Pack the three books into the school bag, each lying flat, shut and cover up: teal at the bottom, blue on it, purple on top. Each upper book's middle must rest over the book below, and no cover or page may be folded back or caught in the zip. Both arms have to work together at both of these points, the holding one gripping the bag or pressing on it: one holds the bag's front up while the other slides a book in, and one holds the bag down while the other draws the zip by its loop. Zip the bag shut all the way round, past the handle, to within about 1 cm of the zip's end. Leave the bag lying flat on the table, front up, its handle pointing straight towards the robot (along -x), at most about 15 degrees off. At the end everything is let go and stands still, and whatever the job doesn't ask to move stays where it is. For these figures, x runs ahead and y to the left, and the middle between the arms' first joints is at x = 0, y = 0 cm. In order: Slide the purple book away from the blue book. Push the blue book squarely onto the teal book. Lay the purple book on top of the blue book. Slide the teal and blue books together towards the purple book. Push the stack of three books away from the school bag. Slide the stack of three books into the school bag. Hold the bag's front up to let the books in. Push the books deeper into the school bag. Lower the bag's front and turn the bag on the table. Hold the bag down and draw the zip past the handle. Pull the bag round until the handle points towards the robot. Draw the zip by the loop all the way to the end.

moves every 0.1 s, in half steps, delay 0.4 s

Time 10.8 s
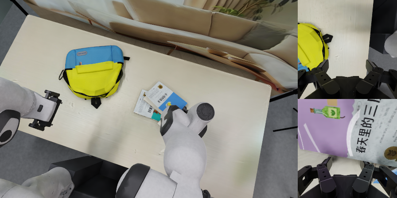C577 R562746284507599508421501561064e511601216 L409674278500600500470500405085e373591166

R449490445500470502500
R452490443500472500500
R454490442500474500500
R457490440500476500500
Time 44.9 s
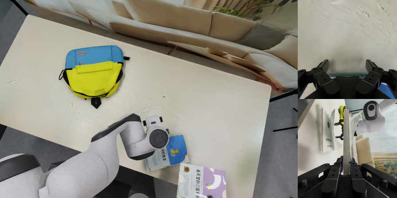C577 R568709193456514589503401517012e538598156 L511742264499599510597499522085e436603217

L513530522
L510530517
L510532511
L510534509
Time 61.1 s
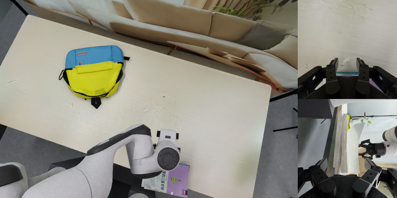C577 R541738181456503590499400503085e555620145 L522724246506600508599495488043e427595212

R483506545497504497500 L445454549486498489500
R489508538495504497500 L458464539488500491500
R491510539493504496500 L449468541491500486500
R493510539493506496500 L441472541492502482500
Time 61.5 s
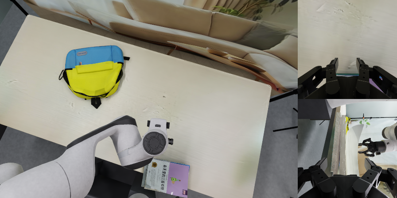C577 R538737184454501589500400501085e556620147 L514717254510599504599491490043e418591213

R492510541493506496500 L429474547493502476500
R496508536493506496500 L443480540496502481500
R496508534493506496500 L438478543497500479500
R496506534493506496500 L438478545497500477500
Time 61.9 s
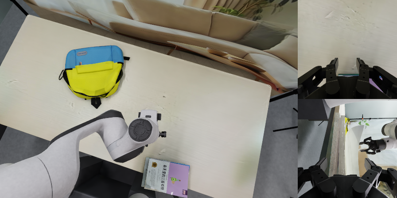C577 R536737187454500589500400500085e556620148 L507712261514599500599486492043e411588213

R496506536493506494500 L430476551498500473500
R496506532493506494500 L442482546499500479500
R498506526493506496500 L437480547501500480500
R501506521493506496500 L435478548499502477500
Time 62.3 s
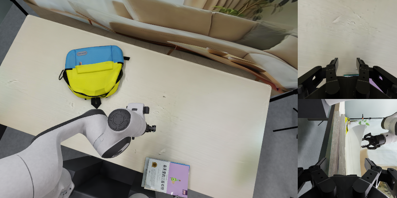C577 R534738190454500589501400500085e556620149 L498710266523597498597477493043e404585212

R504508519493506496500 L429476555500502473500
R504508517493506496500 L444478546501502478500
R504508517493506496500 L439478547501500478500
R504508517493504496500 L439476547501500478500
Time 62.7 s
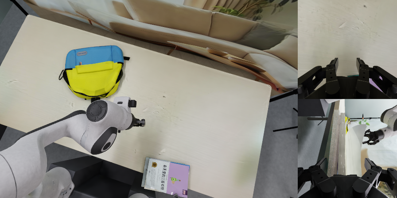C577 R533737192454500589500400500085e556619150 L488708272532595497595468494043e397584211

R504508517493504496500 L430474553500500473500
R504506517493504496500 L444478544499500479500
R504506517493506496500 L440478543499502477500
R504506517493506496500 L440476543498502475500
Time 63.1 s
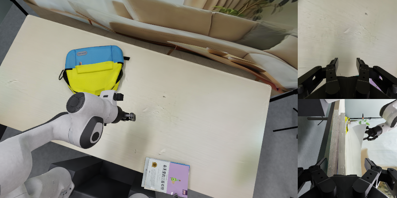C577 R533738192454500589500400500085e556619150 L479706278540591497591460495043e391583210

R504508517493506496500 L434476546499502471500
R504508517493506496500 L423482547501490469500
R504508517493506496500 L417486546505480468500
R504508517493506496500 L430488537506480473500
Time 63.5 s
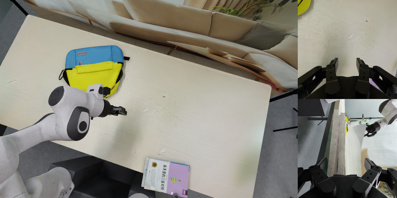C577 R533737192454500589500400500085e556619150 L469705284548588497588452496043e386582209

R504506517493506496500 L426492534508476473500
R503504515495504497500 L421494537510470474500
R502500509 L430496535512472476500
R501500504 L423498537514470477500
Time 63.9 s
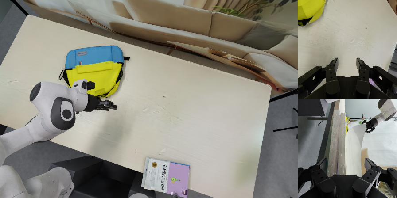C577 R533738192454500589500400500085e556619150 L457704290558582500582442502043e381582209

R501500502 L418498540514468477500
R501502504 L427496538513472479500
R501502502 L420496541513470479500
R503502503 L416496544514468477500
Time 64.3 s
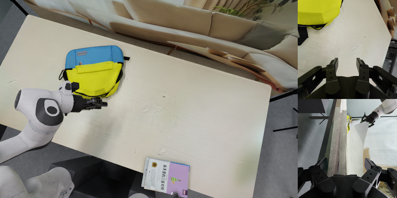C577 R533738194455502589499400502085e556618150 L447705293566575510574434512043e375583207

R503502503 L426494542513472479500
R503502503 L422494543514470477500
R503502503 L417494546514468475500
R503502503 L426492544516472477500
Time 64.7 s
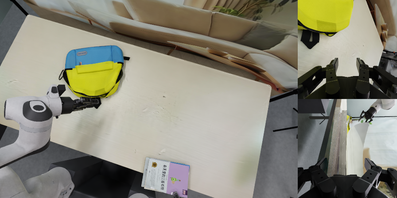C577 R533738194455503589499400502085e556618150 L436707297569568523565427520043e371583206

L421502545518466476500
L420512549518462476500
L427534548522454478500
L433556548522452485500
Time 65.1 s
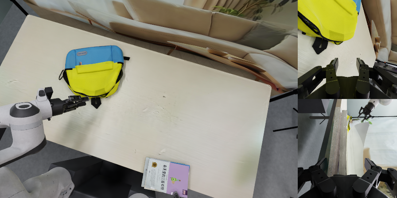C577 R533738194455503589499400503085e555618150 L424708300571561535554421528043e369584205

L444568546523452491500
L450570546519456496500
L450566546518462502500
L457548543515474506500
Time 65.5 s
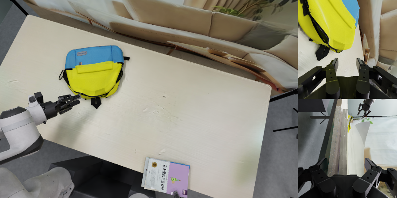C577 R534739194456504590498400503085e555617150 L416710303571548551536413532043e369584208

L461540542515478506500
L467532542515480506500
L472528539515482506500
L475528535513484507500
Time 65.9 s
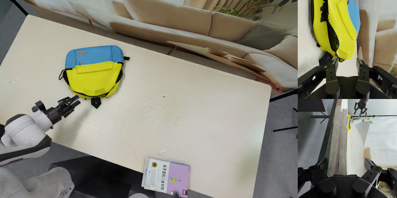C577 R534738194456504590498400503085e555617150 L412718304562541567523409534043e379584218

L476526533513484507500
L476524533515484506500
L476524531515484506500
L477520529513486507500
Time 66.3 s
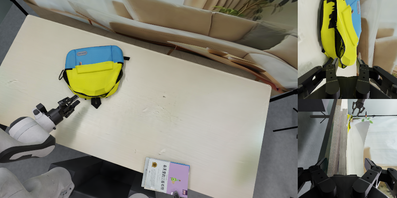C577 R534738194456504590498400503085e555617150 L409723306557538573519408534043e387586226

L477516529512490509500
L478508530512492509500
L480502530512494509500
L480500530512494509500
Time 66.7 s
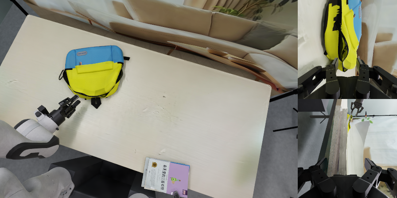C577 R534738194456504590498400503085e555617150 L409725307553536577515407533043e393588230

L480500530512496509500
L480500530512496509500
L480500530512496509500
L480500530512496509500
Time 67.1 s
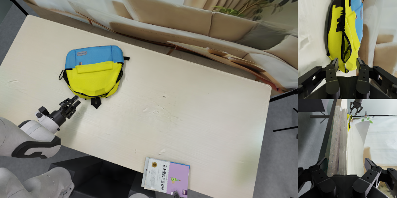C577 R534738194456504590498400503085e555617150 L408727306551536578515407534043e395589233

L480500530512496509500
L483500527509496506500
L487502521505496505500
L492502515
L498500510
L498498508
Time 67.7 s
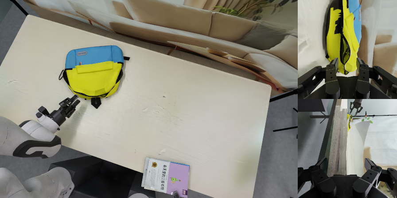C577 R534738194456504590498400503085e555617150 L407727308550535579516406531043e396590233

L499498506
L499498506
L499498506
L499498506
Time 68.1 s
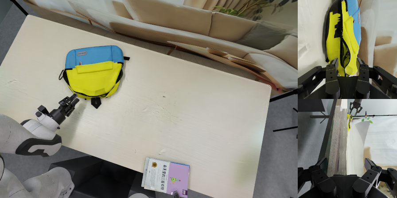C577 R534738194456504590498400503085e555617150 L406727309549535580517406530043e397591235

L499498506
L499498506
L499498504
hold
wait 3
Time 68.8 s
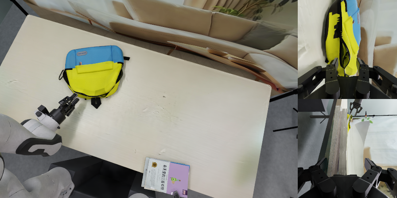C577 R534738194456504590498400503085e555617150 L406727310548534581517406529043e397591235

R500504500500500500460 L502500509
R500508500500500500460 L503500515
R500512500500500500460 L506500520
R500514500500500500460 L507502520
R500514502502500500460 L507506520
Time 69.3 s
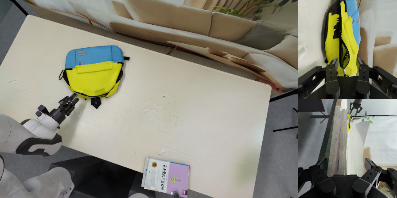C577 R534738194456504590498400503083e555617150 L406727310548534581517406529043e397591235

R497512503503500503460 L508508518
R497512505505500503460 L508508518
R498512508505500503465 L508508518
R499508506506500501469 L510508519
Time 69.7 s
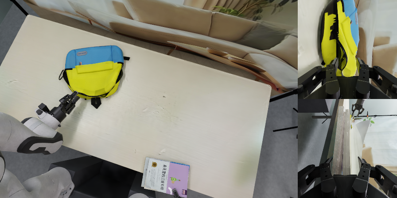C577 R534740194456506590497400505049e555618150 L407726313548533581518406528043e398591235

R501508506506500501469 L510508519
R503490505504500499469 L510508519495500497500
R503474505 L510508519495500497500
R502456507 L507508514495500497500e499504506
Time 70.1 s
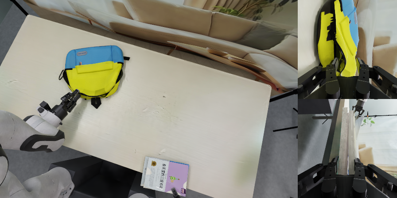C577 R533742194456506590498400505031e556619150 L408726315548533581518406527043e399591236

R502438509 L504508509495498497500e495502505
R502418519 L501506506493498496500
R500408527500498498490 L497504503494498499500
R495406532 L497502503
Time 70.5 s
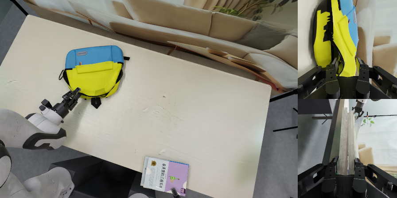C577 R533742194456505589499400505031e556619150 L410726317549532581519405526043e400592237

R492408535502496500490
R489416536
R490424535504500501490
R491432531
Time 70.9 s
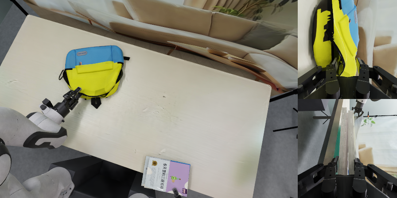C577 R535737195455508589497400507030e553614151 L410727318549533581518406527043e400592238

R493438529505502503490
R493442529505502503490
R495444530505502503490
R495446530505502503490 L502498499
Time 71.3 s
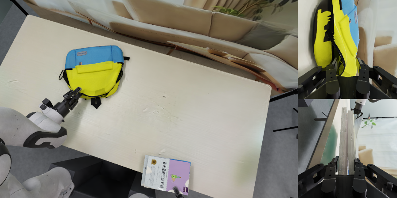C577 R534731197453510588495401509030e547606155 L410727318549534581519406528043e400592238

R497448528506502501490 L502498499
R498454526508504502490 L503498497
R498458524508504502490 L502496499
R497462522507504504490 L502496499
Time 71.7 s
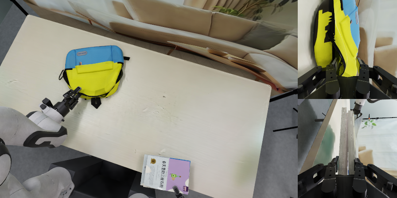C577 R534727199452512587495401511030e543603156 L410727319548534581518406529043e400592238

R497464520507504504490 L502496499
R497466520507504504490 L502496499
R497466520507504504490 L503496497
R497466520507504504490 L503496497
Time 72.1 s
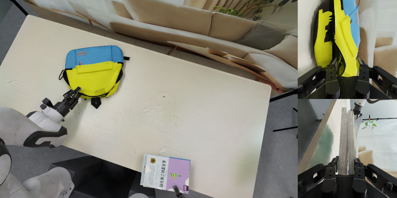C577 R534726200451513587494401511030e541601157 L410727319548534581518406529043e400592238

R497466520507504504490 L501498496
R499466520507504504490
R499466520507504504490
R500466518507504504490
R500468516507504504490
R501470515508504502490
R501472515508504502490
R501472513508504502490
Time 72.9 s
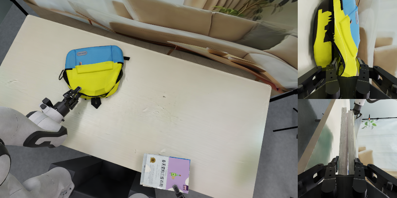C577 R533725200452513587495401511030e541600157 L410727319548534581518406529043e400592237

R501474513507504504490
R501474513507504504490
R501474513507504504490
R501474513510504502490
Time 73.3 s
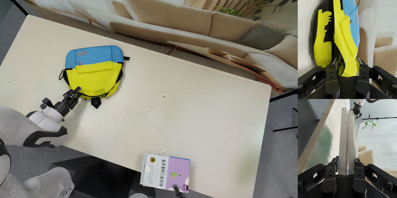C577 R533725200452513587494401511030e540600158 L410727319548534581518406529043e400592237

R501474513510504502490
R499474512508504502490
R500476510508502502490
R500478508508502502490
R502478509508502502490
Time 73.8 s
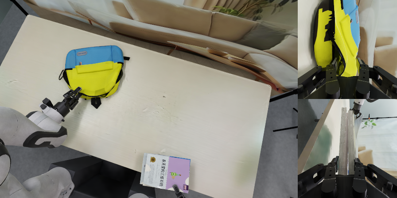C577 R533724201452512587495401511030e540600158 L410727318549534580518406530043e400592237

R502478509508502502490
R502478509508502502490
R502478509508502502490
R502480509506502501490
R501482506
R501488504
R499492504
R499494504
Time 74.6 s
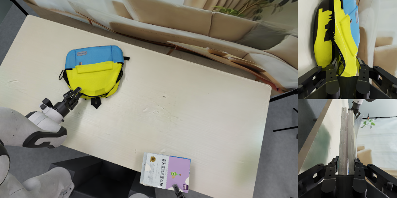C577 R533723201452511587496401510030e540600158 L410727318549534580518406529043e399592237

R500494502
R500494502
R500494502
R500494502
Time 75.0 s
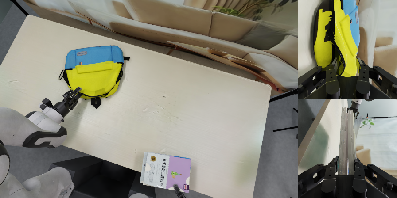C577 R534722202453510588495400509030e539599158 L410727318549534580518406529043e399592237

R500494502
R500496502
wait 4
L502500500500500500460
L500500500500500500460
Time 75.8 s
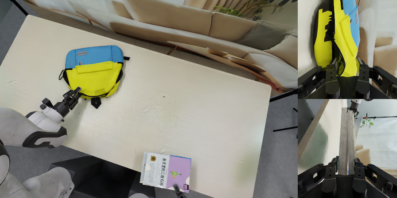C577 R533721202453509588496400508030e539599158 L410727318549534580518406529043e399592237

L500500500500500500460
L500500500500500500470
L501500502500500500479
L501498502500500500487
L501500502500500500487
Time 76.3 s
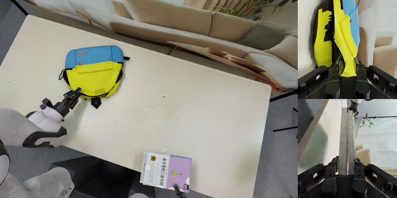C577 R533721202453509588496400508030e539599158 L410727318549534580518406529026e399592237

L501500502500500500487
hold
hold
hold
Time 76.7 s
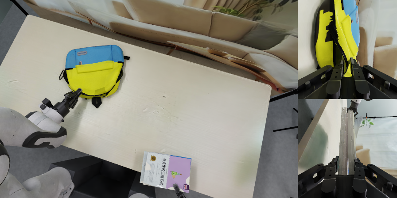C577 R533721202453509588496400508030e539599158 L410727318549534580518406529013e399592237

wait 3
R486494525502498500490
R469490550501496502490
R462488563501494502490
R453486577500492500490
R448488582498490500490
R452492573497490497490
R450496572495490497490 L501484504511500496490
R449498574495490497490 L499468506522500493490
